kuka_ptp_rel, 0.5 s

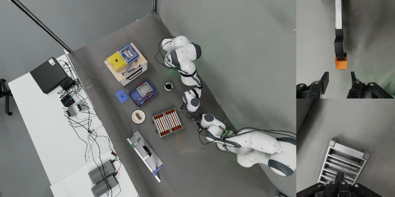R joints 55 29 18 -124 -9 162 142, 142 80 46, -6 23 -97, -87 -49 -6, 0. L joints -47 -11 -21 -160 3 130 14, 124 277 89, -5 35 -94, -99 -13 0, 42. Camera 563 -58 1479, -8 -15 -99, -86 50 0

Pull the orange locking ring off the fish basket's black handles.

R: PTP_REL {A1 0.09, A2 0.86, A3 -0.64, A4 -1.08, A5 -0.48, A6 1.96, A7 0.00}
R: GRIP(0.4)
L: GRIP(42.3)
